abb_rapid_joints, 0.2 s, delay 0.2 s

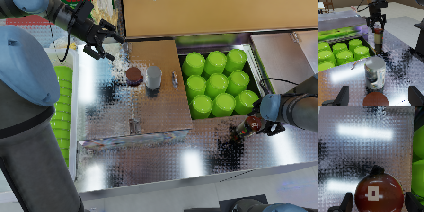R joints -104 -103 -136 -39 107 -113, 338 -448 82, -4 34 -94, 99 13 0, 75. L joints -82 -130 -75 -111 41 144, 613 57 243, -38 -81 -44, -91 42 0, 81. Camera 91 22 855, 42 -12 -90, -13 -99 7
T_ROB_R: MoveAbsJ [-104.1,-102.6,-136.1,-39.1,106.9,-112.8], vmax, fine, tool0;
T_ROB_R: g_MoveTo 75.1;
T_ROB_L: MoveAbsJ [-82.1,-129.6,-74.6,-111.2,41.2,143.7], vmax, fine, tool0;
T_ROB_L: g_MoveTo 81.5;

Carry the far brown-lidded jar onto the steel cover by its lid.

T_ROB_R: MoveAbsJ [-103.6,-104.0,-136.9,-36.7,107.0,-112.3], vmax, fine, tool0;
T_ROB_R: g_MoveTo 33.1;
T_ROB_L: g_MoveTo 82.2;
